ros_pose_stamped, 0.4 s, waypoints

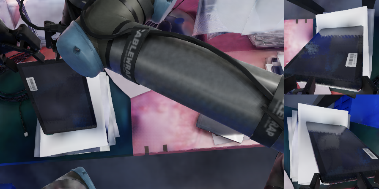R 391 180 323, -15 38 -91, -20 89 41, 61. L 374 283 320, -3 -33 -94, -10 94 -33, 74. Camera 19 11 826, 46 -1 -89, -2 -100 0
right_pose: {position: {x: 0.3905, y: 0.1805, z: 0.3232}, orientation: {x: 0.113, y: -0.971, z: -0.203, w: 0.051}}
right_gripper: {position: 0.0612}
left_pose: {position: {x: 0.3739, y: 0.2829, z: 0.3203}, orientation: {x: 0.046, y: -0.984, z: 0.169, w: 0.023}}
left_gripper: {position: 0.0740}

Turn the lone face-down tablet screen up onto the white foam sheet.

right_pose: {position: {x: 0.4134, y: 0.1866, z: 0.3123}, orientation: {x: 0.121, y: -0.970, z: -0.206, w: 0.041}}
right_gripper: {position: 0.0602}
left_pose: {position: {x: 0.3979, y: 0.2851, z: 0.3088}, orientation: {x: 0.048, y: -0.984, z: 0.172, w: 0.006}}
left_gripper: {position: 0.0732}
